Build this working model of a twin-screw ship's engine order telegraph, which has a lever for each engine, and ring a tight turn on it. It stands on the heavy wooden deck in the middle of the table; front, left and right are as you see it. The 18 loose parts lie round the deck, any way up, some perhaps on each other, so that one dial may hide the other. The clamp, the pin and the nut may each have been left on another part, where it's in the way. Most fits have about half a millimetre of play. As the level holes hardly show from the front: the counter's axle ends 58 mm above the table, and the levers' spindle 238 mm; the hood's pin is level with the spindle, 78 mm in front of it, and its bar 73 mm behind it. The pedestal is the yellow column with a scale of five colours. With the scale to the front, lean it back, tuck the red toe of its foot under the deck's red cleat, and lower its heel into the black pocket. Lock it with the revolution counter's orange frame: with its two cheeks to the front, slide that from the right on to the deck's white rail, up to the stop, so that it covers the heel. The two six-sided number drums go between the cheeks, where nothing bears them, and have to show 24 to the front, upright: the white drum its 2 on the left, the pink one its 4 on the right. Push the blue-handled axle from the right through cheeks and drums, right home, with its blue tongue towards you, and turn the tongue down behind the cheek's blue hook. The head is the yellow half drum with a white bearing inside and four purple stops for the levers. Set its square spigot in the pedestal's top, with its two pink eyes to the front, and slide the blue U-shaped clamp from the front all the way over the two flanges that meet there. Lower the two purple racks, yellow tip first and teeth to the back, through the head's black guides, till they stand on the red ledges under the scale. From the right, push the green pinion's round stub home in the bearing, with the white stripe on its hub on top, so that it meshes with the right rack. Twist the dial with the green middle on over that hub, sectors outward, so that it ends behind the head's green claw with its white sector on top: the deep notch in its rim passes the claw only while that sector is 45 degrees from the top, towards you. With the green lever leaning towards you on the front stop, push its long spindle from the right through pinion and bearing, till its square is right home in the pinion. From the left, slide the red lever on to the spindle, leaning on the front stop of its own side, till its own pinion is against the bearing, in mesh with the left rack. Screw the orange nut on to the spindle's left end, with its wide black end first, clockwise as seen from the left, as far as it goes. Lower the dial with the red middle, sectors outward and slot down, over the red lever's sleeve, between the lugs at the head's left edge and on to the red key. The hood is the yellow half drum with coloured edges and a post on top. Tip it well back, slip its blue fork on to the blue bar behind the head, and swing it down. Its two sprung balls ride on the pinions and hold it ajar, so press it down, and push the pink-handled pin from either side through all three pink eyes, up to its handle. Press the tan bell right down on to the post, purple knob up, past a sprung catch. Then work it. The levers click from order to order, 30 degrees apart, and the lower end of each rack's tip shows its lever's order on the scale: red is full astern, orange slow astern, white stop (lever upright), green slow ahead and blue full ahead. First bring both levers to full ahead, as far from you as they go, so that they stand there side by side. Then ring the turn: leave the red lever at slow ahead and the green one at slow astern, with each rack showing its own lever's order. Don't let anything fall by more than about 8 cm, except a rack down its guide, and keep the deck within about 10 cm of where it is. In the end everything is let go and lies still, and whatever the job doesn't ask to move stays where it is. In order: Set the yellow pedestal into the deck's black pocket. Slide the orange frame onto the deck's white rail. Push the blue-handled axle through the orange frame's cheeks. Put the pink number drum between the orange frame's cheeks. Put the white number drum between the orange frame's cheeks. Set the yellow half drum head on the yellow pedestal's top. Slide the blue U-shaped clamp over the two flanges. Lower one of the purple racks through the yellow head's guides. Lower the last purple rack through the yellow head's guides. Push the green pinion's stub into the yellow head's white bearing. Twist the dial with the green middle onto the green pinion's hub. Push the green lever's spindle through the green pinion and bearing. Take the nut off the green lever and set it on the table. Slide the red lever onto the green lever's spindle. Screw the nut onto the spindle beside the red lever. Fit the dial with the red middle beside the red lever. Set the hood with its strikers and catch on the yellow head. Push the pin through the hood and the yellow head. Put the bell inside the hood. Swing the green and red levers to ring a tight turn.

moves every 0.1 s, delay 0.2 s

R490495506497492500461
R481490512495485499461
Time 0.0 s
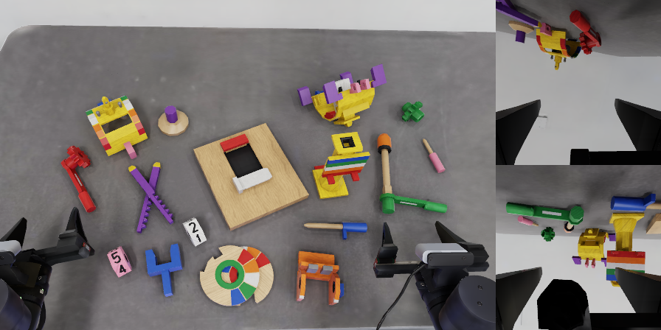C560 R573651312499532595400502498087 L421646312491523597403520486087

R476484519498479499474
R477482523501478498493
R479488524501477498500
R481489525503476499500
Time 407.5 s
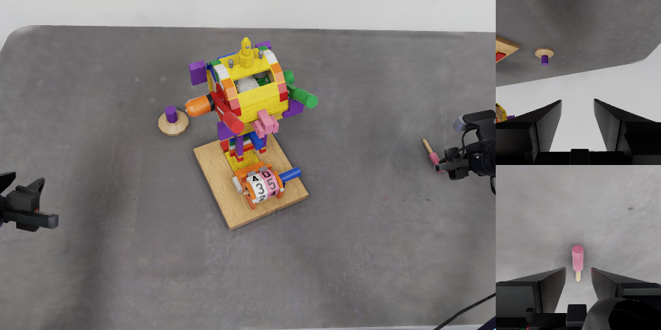C560 R608668352490587547402500480030 L424620315504559581402488514036

L496502497
L497502498
L498501499
hold
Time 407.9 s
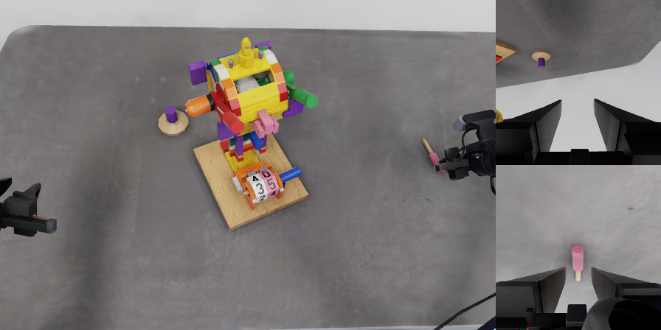C560 R608668352490587547402500480030 L423621313502559581402487512036

hold
hold
hold
hold
hold
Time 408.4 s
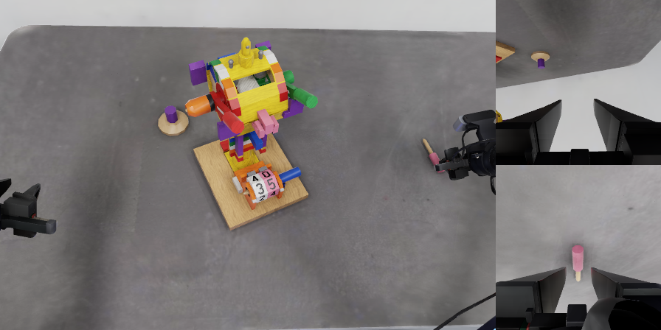C560 R608668352490587547402500480030 L422621313502559581402487512036

hold
hold
R499507504
R498515508
R498516510
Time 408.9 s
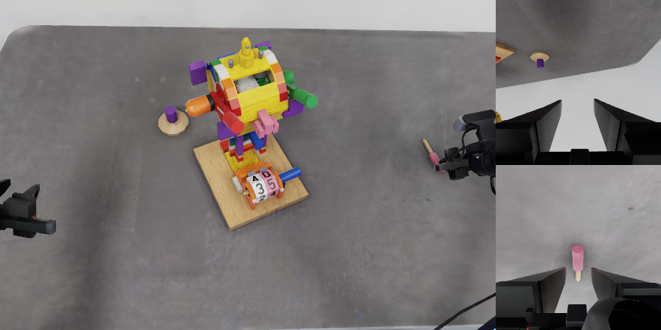C560 R607668352490588547402499479030 L422621313501559581402487511036

R500513510
R501510508
R501509507
R502505504
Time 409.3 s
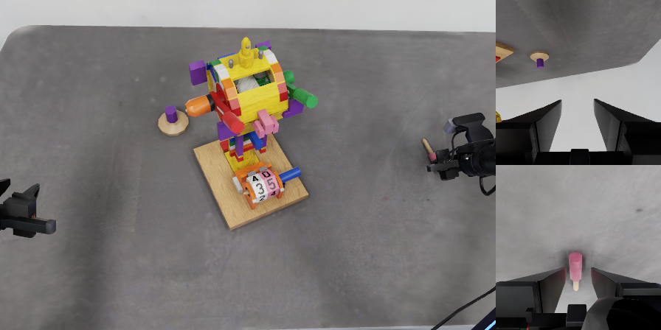C560 R606674355488588547402499478030 L422621313501559581402487511036

R503502502
R503500501501501499469
R503500501501501499469
R502500501500501499483
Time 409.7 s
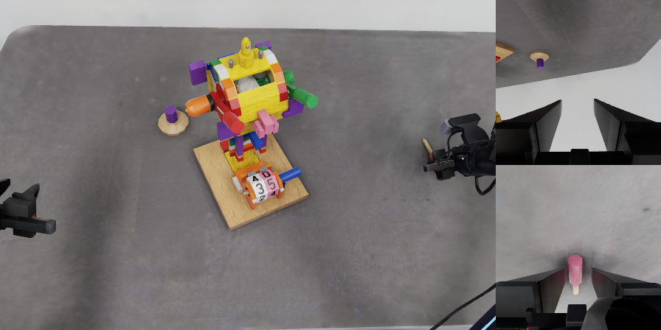C560 R606676356488587547402499478030 L422621313501559581402487511036

R502500500500501499486
R502500499500501499487
R501500500500500500487
R500493500
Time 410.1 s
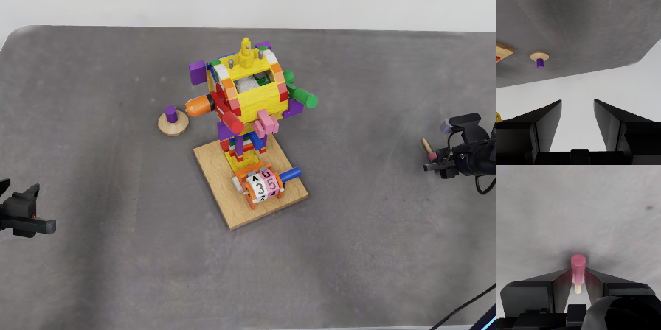C560 R606676357489587548402500479014 L422621313501559581402487511036

R500486499
R500475499
R500466500
R499476500
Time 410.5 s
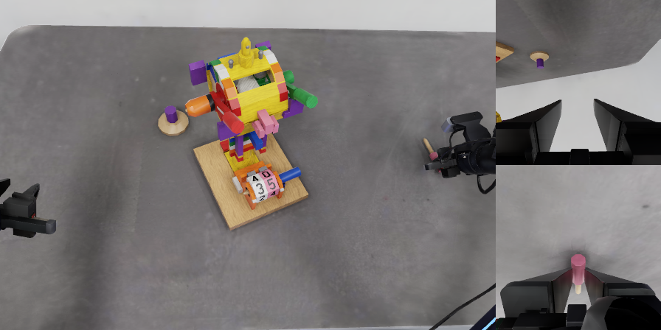C560 R606673356489588547402499479014 L422621313501559581402487511036

R499490499
R499499498
R499498500
R499498500
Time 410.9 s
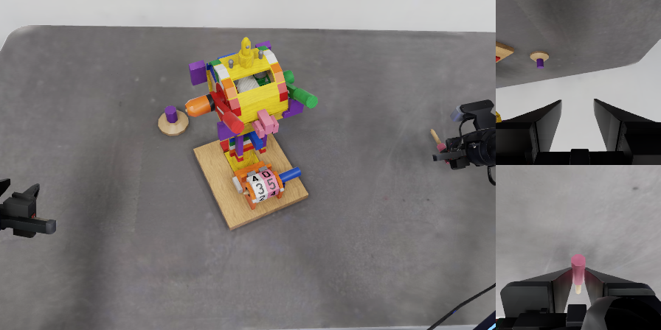C560 R607666357490587548402499479014 L422621313501559581402487511036

R499498500
R500498501
R500498501
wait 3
R489492503504493498490
R479485507508487497490
R472478507512483496490
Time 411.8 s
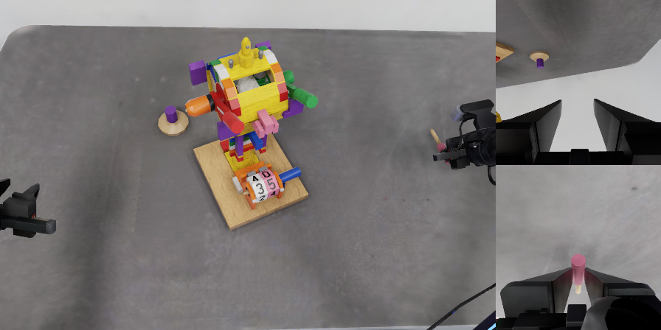C560 R606666357489587548402500478014 L422621313501559581402487511036

R472477504512482496490
R473476501512482495490
R472475499513482495490
R472475497513483495490
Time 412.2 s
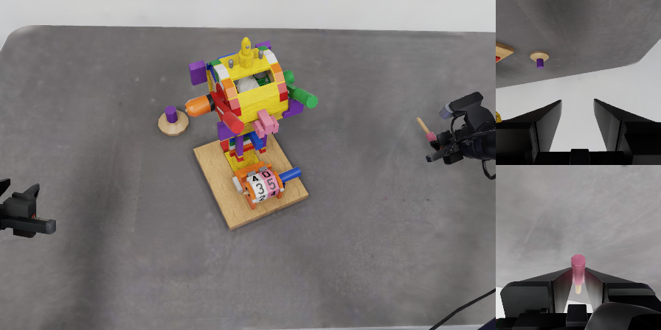C560 R597657359483581556409508460014 L422621313501559581402487511036

R472475496513483496490
R473476495513483495490
R473477494514483495490
R473477493514483495490
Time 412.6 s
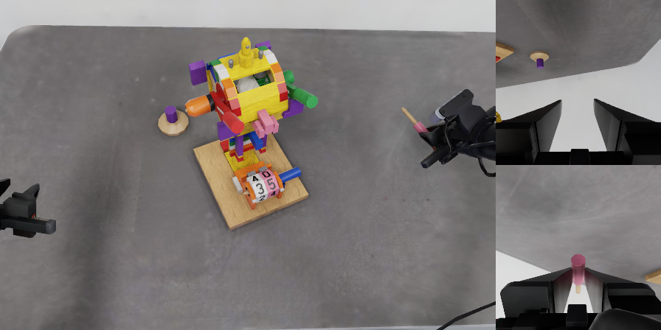C560 R587647357474572564421522443014 L422621313501559581402487511036

R473477493514484495490
R473478492514484495490
R474479492514484495490
R474481491514484494490
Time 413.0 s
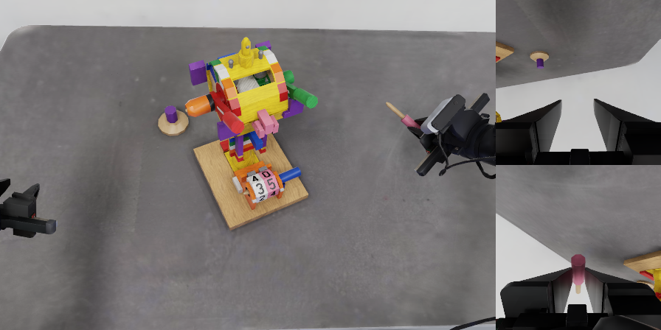C560 R577638355464562570436537433014 L422621313501559581402487511036

R474481491515485494490
R475482491515485494490
R476482491515485495490
R476483491515485494490
